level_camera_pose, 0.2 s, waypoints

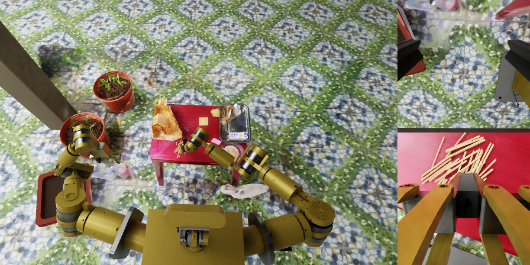R -64 1280 572, -13 91 38, 95 1 30, 0. L -485 1203 448, -2 100 0, 100 2 -1, 91. Camera 1323, 1 88 47, 100 -2 0
R484820393487591538595501530000 L379801362498600500600502499091

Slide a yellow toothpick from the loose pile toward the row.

R484820393487591539595500531000
